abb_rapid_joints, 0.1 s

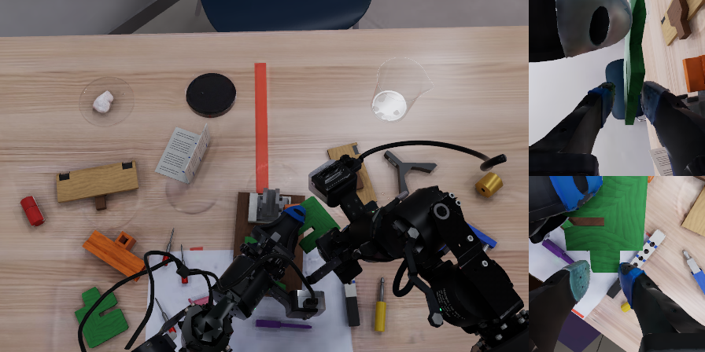R joints 23 31 -37 93 48 3 -79, 270 -91 120, 10 31 -95, 57 -79 -20, 23. L joints -14 -16 62 64 69 19 13, 318 -48 113, 78 -60 -20, -11 18 -98, 21. Camera 125 2 814, 33 -1 -94, -3 -100 0
T_ROB_R: MoveAbsJ [23.2,31.2,-37.5,92.7,48.0,3.2,-78.6], vmax, fine, tool0;
T_ROB_R: g_MoveTo 23.2;
T_ROB_L: MoveAbsJ [-14.1,-15.9,62.1,64.4,69.3,18.8,13.0], vmax, fine, tool0;
T_ROB_L: g_MoveTo 21.4;

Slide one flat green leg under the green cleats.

T_ROB_R: g_MoveTo 12.5;
T_ROB_L: MoveAbsJ [-14.2,-15.9,62.0,64.2,69.0,19.2,12.7], vmax, fine, tool0;
T_ROB_L: g_MoveTo 0.0;
